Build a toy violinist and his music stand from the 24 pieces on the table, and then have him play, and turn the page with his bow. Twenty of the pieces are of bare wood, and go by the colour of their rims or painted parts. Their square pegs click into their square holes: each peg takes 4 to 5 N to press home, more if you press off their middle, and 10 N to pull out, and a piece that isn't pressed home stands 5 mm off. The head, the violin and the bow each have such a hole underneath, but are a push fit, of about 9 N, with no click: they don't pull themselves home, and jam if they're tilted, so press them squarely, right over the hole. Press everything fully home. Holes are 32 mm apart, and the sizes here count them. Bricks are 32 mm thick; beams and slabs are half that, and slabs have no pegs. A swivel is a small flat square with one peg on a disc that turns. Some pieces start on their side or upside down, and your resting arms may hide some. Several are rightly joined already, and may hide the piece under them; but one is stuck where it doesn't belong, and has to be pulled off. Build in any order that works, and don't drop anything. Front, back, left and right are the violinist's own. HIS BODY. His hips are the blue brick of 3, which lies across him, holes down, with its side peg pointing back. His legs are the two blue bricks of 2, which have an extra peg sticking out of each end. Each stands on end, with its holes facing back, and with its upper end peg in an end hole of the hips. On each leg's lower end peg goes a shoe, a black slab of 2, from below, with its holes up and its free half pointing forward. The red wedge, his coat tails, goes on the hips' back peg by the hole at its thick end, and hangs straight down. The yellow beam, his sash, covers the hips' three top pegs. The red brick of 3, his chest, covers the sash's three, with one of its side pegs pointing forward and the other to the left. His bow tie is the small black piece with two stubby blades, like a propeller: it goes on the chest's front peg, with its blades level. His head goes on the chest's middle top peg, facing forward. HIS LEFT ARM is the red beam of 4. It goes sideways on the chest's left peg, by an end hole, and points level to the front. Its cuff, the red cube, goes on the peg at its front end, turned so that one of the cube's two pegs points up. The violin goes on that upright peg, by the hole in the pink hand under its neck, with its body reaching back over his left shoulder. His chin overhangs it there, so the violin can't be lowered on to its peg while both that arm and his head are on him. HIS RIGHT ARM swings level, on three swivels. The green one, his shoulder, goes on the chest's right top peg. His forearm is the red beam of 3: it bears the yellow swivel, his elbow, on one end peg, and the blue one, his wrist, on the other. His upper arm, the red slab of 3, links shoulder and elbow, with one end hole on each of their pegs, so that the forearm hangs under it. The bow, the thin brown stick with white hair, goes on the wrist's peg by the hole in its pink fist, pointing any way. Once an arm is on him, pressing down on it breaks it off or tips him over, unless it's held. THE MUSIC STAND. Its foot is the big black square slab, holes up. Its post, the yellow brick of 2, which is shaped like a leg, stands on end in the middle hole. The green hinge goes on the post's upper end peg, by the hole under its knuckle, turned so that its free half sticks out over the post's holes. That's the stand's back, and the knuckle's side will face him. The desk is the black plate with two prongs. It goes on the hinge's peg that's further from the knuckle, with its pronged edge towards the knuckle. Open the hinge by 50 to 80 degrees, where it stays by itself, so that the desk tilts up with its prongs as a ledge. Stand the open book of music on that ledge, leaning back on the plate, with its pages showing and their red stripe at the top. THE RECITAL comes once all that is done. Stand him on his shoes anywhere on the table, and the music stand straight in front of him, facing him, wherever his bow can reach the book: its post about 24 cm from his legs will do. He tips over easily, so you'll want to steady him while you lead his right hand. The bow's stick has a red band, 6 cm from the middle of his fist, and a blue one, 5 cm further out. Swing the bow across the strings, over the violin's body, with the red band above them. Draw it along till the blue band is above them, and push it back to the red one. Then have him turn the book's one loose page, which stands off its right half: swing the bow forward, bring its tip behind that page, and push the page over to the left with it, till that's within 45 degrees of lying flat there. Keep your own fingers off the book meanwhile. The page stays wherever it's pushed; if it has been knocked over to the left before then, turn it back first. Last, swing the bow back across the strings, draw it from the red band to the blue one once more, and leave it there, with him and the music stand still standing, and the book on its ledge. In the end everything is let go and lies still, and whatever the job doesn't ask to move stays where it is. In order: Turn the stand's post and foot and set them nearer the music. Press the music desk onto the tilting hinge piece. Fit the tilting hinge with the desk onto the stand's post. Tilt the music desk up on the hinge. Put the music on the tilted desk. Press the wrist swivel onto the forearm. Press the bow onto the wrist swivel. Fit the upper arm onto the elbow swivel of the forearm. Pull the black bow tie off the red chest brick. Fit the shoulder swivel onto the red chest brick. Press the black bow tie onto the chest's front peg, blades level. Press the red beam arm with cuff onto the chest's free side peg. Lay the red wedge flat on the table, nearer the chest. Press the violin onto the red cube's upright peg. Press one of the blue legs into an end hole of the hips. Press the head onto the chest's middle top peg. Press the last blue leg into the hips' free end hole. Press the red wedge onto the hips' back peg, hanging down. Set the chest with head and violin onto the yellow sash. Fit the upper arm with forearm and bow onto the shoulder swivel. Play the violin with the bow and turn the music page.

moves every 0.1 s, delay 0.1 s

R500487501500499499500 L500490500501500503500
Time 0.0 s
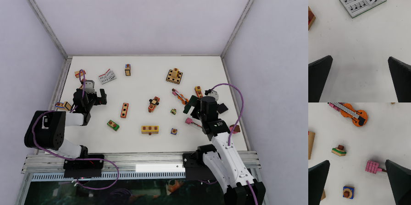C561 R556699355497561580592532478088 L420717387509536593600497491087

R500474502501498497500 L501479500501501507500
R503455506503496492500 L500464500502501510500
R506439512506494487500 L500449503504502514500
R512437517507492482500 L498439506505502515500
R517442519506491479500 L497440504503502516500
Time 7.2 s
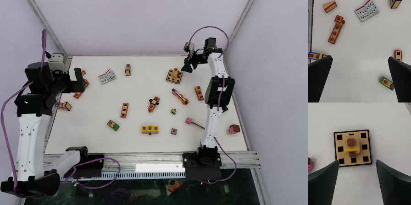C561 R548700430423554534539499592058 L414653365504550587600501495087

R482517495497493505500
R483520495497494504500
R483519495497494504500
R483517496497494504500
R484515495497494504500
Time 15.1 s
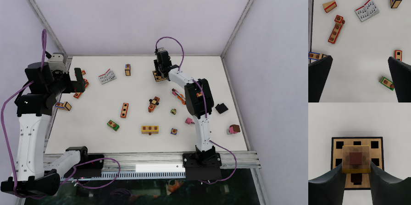C561 R513711431488563577598493521031 L414653365504550587600501495087

R472489507512535505490
R475492504511534505490
R481492502511533505490
R492488503510527504490
R500490504510525503490
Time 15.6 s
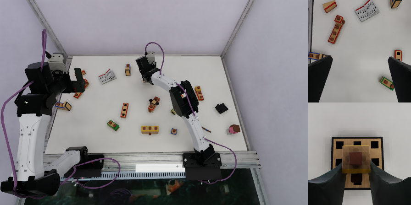C561 R498716429510558581599496490031 L414653365504550587600501495087

R504491504510523502490
R506487507509519502490
R508491506508514501490
R509494505506509499490
R508496504505507498490
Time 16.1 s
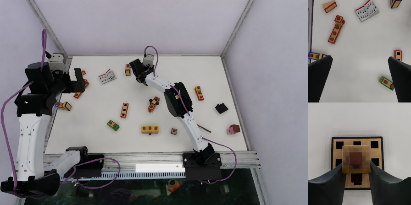C561 R496719429522555580596501472031 L414653365504550587600501495087

R508499504505506498490
R507502504505505498490
R507503504504505498490
R508506503503504498490
R508509503502504498490
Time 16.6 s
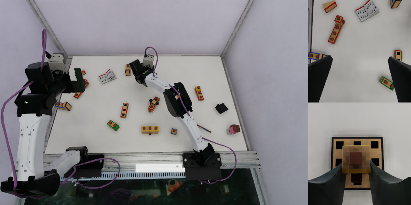C561 R496719430524553581595502470031 L414653365504550587600501495087

R507508502502503498490
R506508501502503498490
R505508501501503498490
R506508500
R506508500
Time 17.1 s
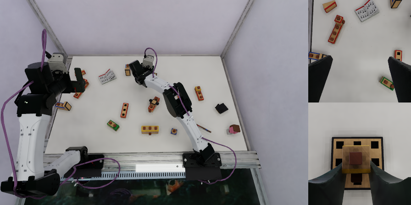C561 R496719430525551582595502469031 L414653365504550587600501495087

R506508500
R506507500
R506507500
R505507499
R505506499
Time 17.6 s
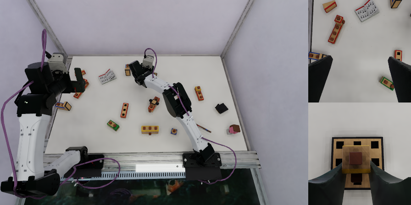C561 R496719430526550583595503469031 L414653365504550587600501495087

R505506499
R505506499
R504506499
R504506499
R504506499
R504506499
R504506499
R504506499
R504506499
R504506499
R503506499
R504505499
R506506499498500498523
R508508500498500498523
R507508499498500498522
R503496501
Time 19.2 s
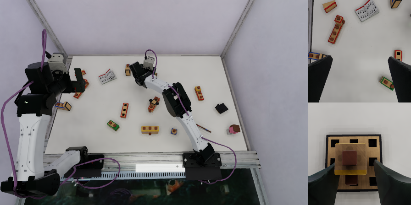C561 R498723430528551581594501467052 L414653365504550587600501495087

R500491501
R500491501
R498486498
R495481495
R495474493
R494468491
R493459488
R492451486
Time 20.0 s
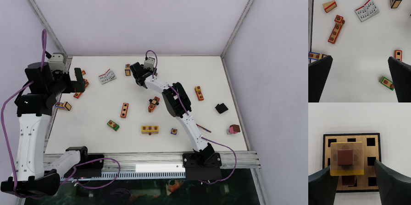C561 R498724430529551581594501466053 L414653365504550587600501495087

R491443484
R490435485503497501500
R486427487505497502500
R484428492507498504500
R483429498509498506500
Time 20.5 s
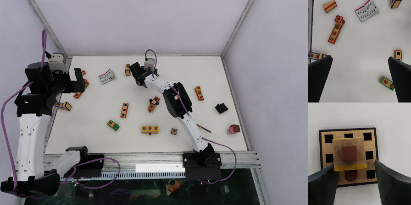C561 R500722424532557576594491466053 L414653365504550587600501495087

R483423499511499507500
R484426501512499508500
R484427503513499508500
R484430504514499509500
R490423500515500508500
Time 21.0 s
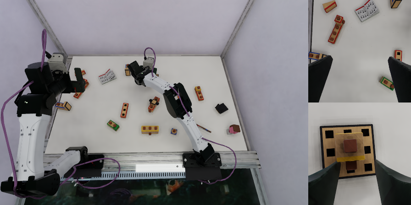C561 R500719422533558574594489467053 L414653365504550587600501495087

R490425501515500508500
R490428501514500507500
R496426497515500506500
R508431492515502504500
R520432489516504503500
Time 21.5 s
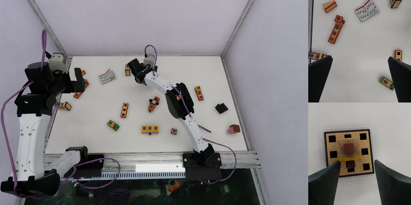C561 R501713421533556576594491466053 L414653365504550587600501495087

R528430489518507503500
R531431492521508503500
R524436498520507504500
R528441499520507504500
R530444498520507504500
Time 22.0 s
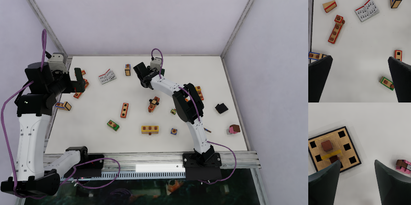C561 R513708413540551576591488460053 L414653365504550587600501495087

R529448495518507503500
R530447494519507503525
R530447495520507503525
R532451492519507503519
R535453492518508502500
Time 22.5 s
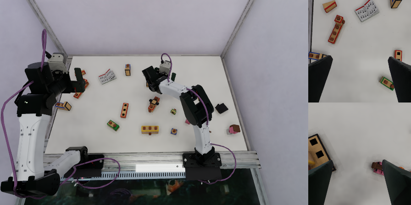C561 R528708407548545575587488452077 L414653365504550587600501495087

R534454492519508503500
R536457490518508502500
R524457495517506503500
R523458495517506503500
R524460494517506503500
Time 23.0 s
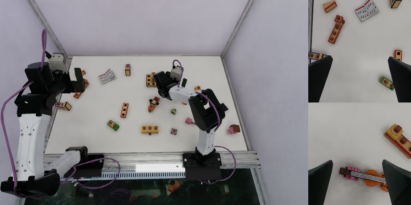C561 R543707401556540573581489443078 L414653365504550587600501495087

R532466487515507501500
R525464492515506502500
R524464493515506502500
R524466492516505502500
R530471486515506501500
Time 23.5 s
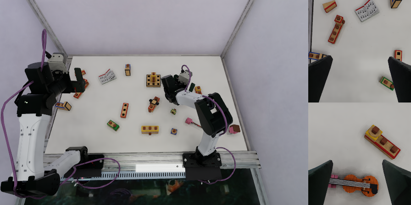C561 R555708394562536570577490437078 L414653365504550587600501495087

R524469491514505501500
R523469493515506502500
R523470492515506502500
R529476485514507501500
R523474490513505501500
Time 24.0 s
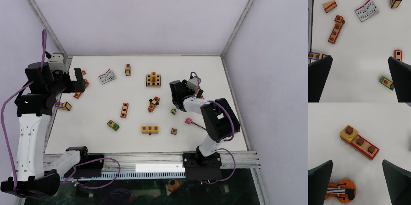C561 R567710386568534565572490431078 L414653365504550587600501495087

R521474491514505501500
R522476490514505501500
R527480484514506501500
R521478490513505501500
R519478492514505501500
